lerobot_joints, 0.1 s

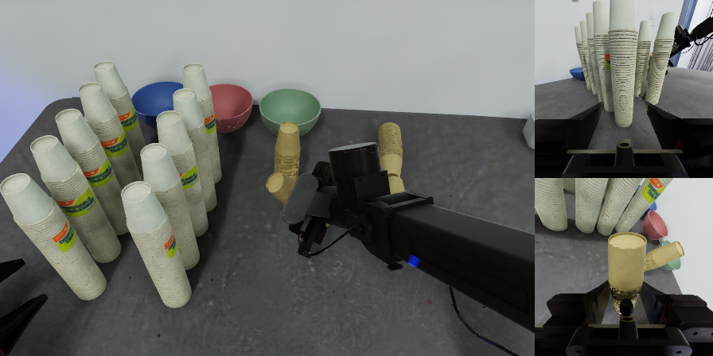R joints 23 115 78 -2 -10 -52, 492 -66 108, 62 46 -64, 78 -34 52, 46. L joints 40 95 16 56 77 23, 298 328 102, 77 -63 -11, -63 -77 0, 76. Camera 72 -47 607, 68 7 -73, 10 -100 0
{"right_j1.pos": 23.0, "right_j2.pos": 114.5, "right_j3.pos": 77.6, "right_j4.pos": -2.4, "right_j5.pos": -9.5, "right_j6.pos": -52.0, "right_grip.pos": 52, "left_j1.pos": 40.0, "left_j2.pos": 94.6, "left_j3.pos": 16.3, "left_j4.pos": 55.7, "left_j5.pos": 77.3, "left_j6.pos": 23.3, "left_grip.pos": 86}

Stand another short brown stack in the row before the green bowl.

{"right_j1.pos": 23.2, "right_j2.pos": 117.7, "right_j3.pos": 79.2, "right_j4.pos": 4.3, "right_j5.pos": -10.6, "right_j6.pos": -40.5, "right_grip.pos": 43, "left_j1.pos": 40.0, "left_j2.pos": 94.6, "left_j3.pos": 16.3, "left_j4.pos": 55.7, "left_j5.pos": 77.3, "left_j6.pos": 23.3, "left_grip.pos": 87}
